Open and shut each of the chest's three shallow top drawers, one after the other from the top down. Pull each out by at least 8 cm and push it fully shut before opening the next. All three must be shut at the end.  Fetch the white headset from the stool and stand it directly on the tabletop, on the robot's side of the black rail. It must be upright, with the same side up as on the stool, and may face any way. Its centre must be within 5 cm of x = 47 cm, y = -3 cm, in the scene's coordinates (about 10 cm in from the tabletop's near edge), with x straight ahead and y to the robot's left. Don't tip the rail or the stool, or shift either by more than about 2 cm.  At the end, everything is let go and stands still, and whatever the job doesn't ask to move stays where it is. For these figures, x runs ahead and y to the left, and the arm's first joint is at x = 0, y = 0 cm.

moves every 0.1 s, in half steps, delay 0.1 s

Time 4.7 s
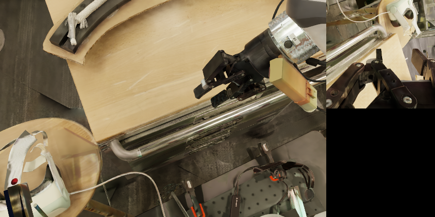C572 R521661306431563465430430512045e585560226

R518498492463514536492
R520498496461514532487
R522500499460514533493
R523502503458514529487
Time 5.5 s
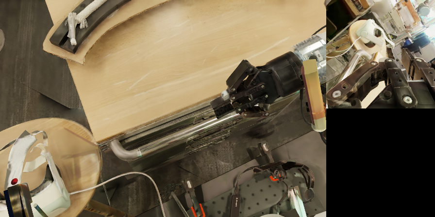C572 R526662301412523459457426551019e579559248

R530518509452512521500
R530522509451512517500
R531524511451512517500
R530526509450512515500
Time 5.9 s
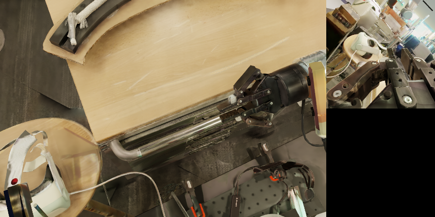C572 R529664299408505460466438570018e572562264

R533526510449510513500
R532528508448510511500
R530528509448510510500
R528528510445508509500
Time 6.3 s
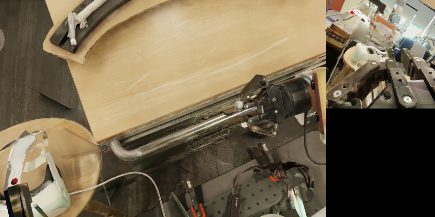C572 R533668298407490465473454585018e567570280

R526528510442508507500
R527528512442508507500
R529530511441508506500
R530530513441508506500
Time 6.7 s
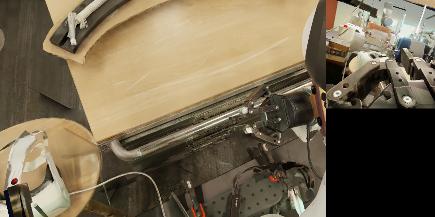C572 R536673297406480472477477595018e565579293

R530532513443508505500
R529532516442508503500
R529532516442508503500
R529532516442508503500
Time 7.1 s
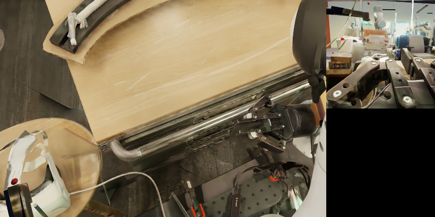C572 R540678296405474482480503598018e566588301

R529532516442508503500
R529536518442508501500
R530538520444508500500
R532540523444508500500
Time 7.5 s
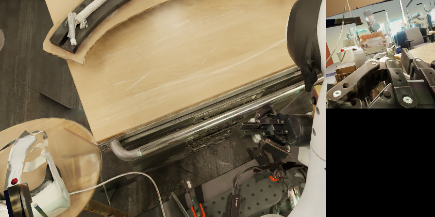C572 R543683296404471492483530594018e568596307

R533540527444508500500
R537542530443508499500
R540544533445510498500
R544546536445512498500
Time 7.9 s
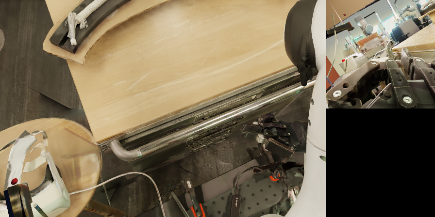C572 R547690298404473502487554583018e570604311

R546548537444512496500
R551550537446516495500
R553552536447518494500
R552554539447520494500
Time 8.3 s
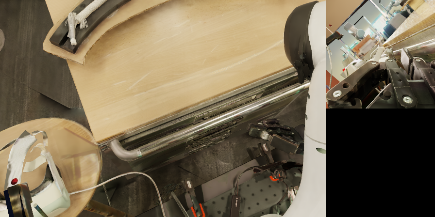C572 R552698302403479514493574567018e572610314

R550556540449522492500
R546560546449524492500
R542562547450524491500
R539562551450526491500
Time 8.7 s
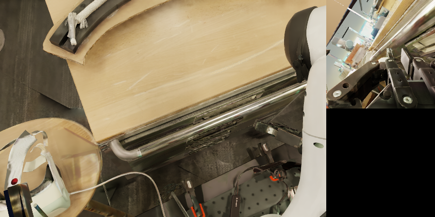C572 R558707307404488527503588547018e574614315

R536562554453530492500
R533556556456530493500
R527548552459528496500
R520540546464524498500
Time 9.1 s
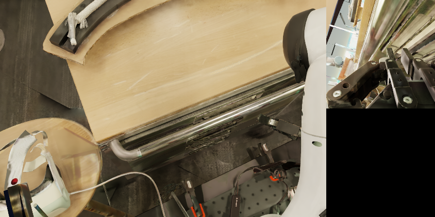C572 R563716314408500540512596526018e574616316

R511532541471522497500
R507526536478518499500
R503518532480516500500
R501512528485514500500
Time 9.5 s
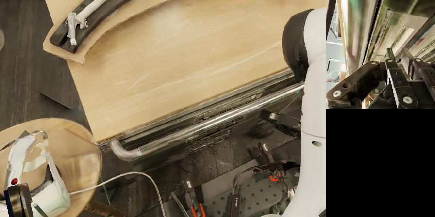C572 R566722319412507548515598512018e574616316

R500508526487512499500
R500506526487512499500
R500504526487510499500
R498502527488510498500
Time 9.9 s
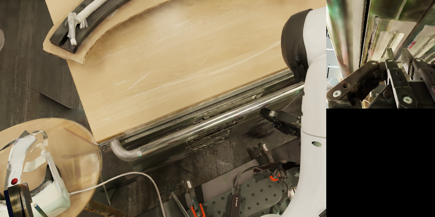C572 R566725322414510551515599505018e573616316

R497498523491508499500
R496494517494508501500
R495492513496506500500
R496494511496506500500
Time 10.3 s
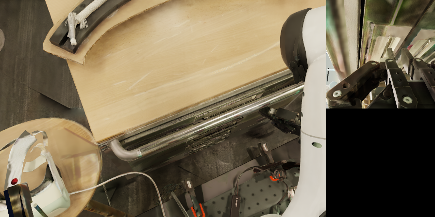C572 R567726323415512551515599502018e573615315

R497494512497506499500
R497492512497506499500
R498490510
R499492507
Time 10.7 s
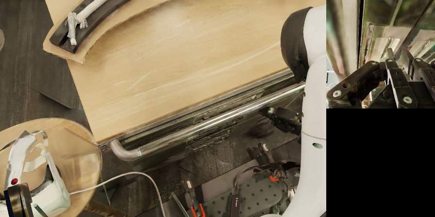C572 R566726324416513552516599501018e573614315

R500494504
hold
hold
R502504499
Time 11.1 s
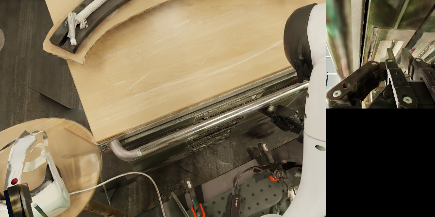C572 R566724325417513554516599500018e573611314

R502504499
R502504499
R502504499
R504504498
R504504498
R504504498
R489502500506500504500
R478502501511500506500
R474500500514500507500
R475500502513498505500
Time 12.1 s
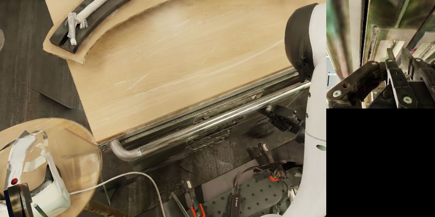C572 R564725325417512554515599501018e573612314

R480498504512500503500
R484496509510500502500
R484496509507500501500
R488494512507498501500
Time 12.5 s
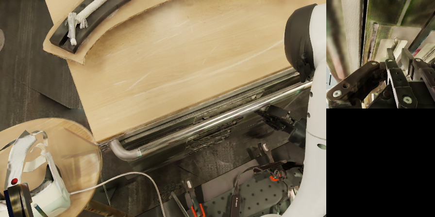C572 R561725326417509555513599504018e573613315

R486492513506498499500
R490492511506498499500
R491492508
R491492504
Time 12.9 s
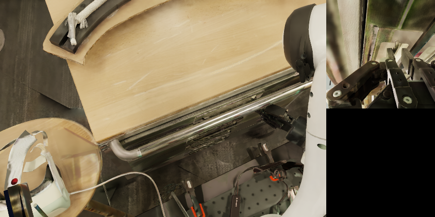C572 R560726327417508555513599505018e573613315

R493492503
R492492501
R494492501
R494492501
R496494500
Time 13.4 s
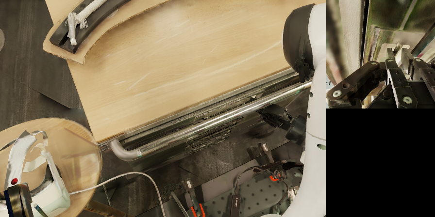C572 R559725328417508555513599506018e573613315

R499496498
R501496497
R503498497
R503498497
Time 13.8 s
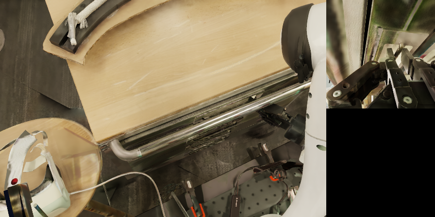C572 R559725328416507554513599507018e572612314

R503498497
R503498497
hold
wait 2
R500500500500500500483
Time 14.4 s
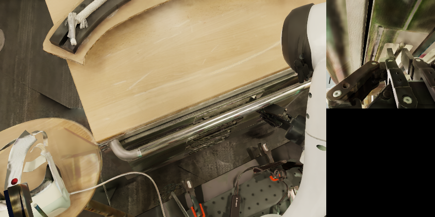C572 R559724328416507554513599507018e572612314

R500500500500500500483
R500500500500500500486
R498498501501500502492
R498498501501500502492
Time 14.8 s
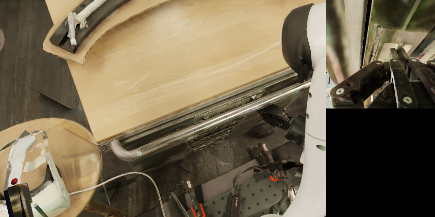C572 R559725328417508554514599506008e572612314

R498498501501500502492
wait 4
R500498496498500501492
R502498490
R506498484493500499492
R509498476489500496492
R513498468482500493492
R516498461474500490492
R517498458468498486492
R519498457462498484492
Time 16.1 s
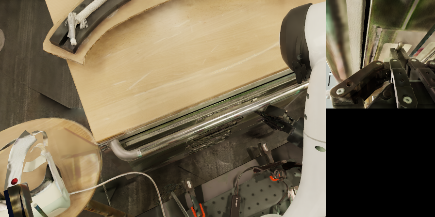C572 R560725325417512554514599501008e571611314

R518498455461498480492
R520498455461498480493
R520498450463500481493
R521498447469500483493
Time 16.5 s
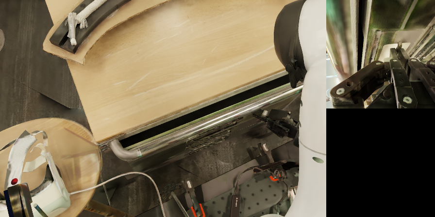C572 R562725320418525551521597486008e566604311

R519498457477500488493
R517498458483500492493
R516498461489500494493
R516498461489498494493
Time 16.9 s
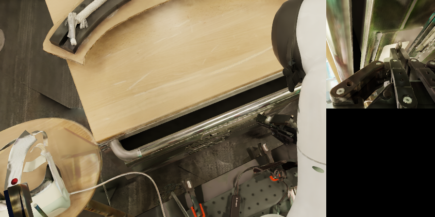C572 R564725316419533549525594477008e564599308

R514498466491498495493
R514498466491498495493
R513498468494498496493
R514498466494498496493
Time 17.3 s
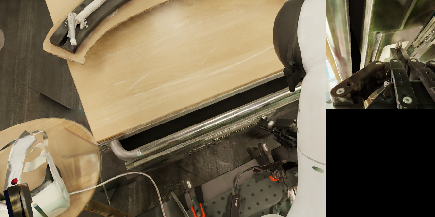C572 R565725313420535548526593475008e564599308

R514498466
R513498468
R511498471
R509498476
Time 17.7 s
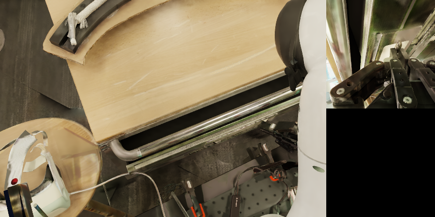C572 R566725311420536548526593473008e565599308

R508498479
R507498482
R507498482
R507498482
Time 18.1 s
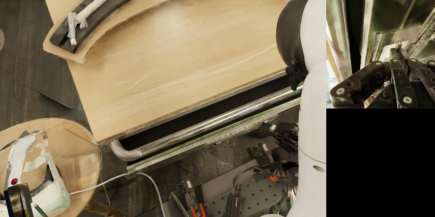C572 R567725310420536548526593473008e566598308

R505498487
R502498495
hold
R498498505
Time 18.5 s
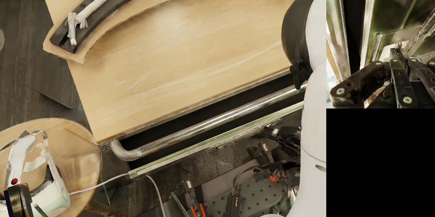C572 R568725307420538546527592472008e567598308

R496498506
R496498506
R496498506
R496498506
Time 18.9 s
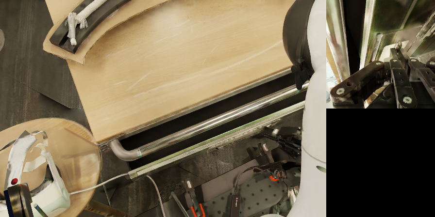C572 R568725307420538546528592472008e567597307

R496498506
R496498506
R496498506
R494500516
R489500524
R485500535
R481500543
R478500551503500503493
R475500554504500505493
R476500556508502508492
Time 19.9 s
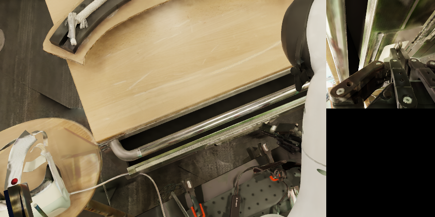C572 R567725310420538546530592475008e566596307

R477500553509502511492
R478500551514502513492
R479500548518502516492
R480500545523502518492
